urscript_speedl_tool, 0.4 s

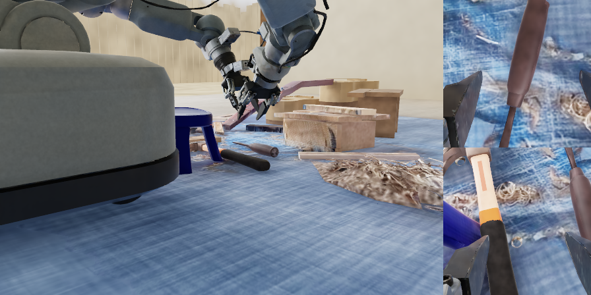R 71 125 1086, -28 75 60, 93 6 36, 54. L 82 122 1209, 40 81 -43, -77 4 -64, 65. Camera 245, 0 19 98, 100 0 0

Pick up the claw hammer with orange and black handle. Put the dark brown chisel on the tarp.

speedl(in_tool([-0.009, -0.024, 0.064, 0.16, -0.05, -0.13]), a=5) # right
rq_move(119) # right
speedl(in_tool([0.006, -0.007, 0.079, -0.22, -0.07, 0.23]), a=5) # left
rq_move(92) # left
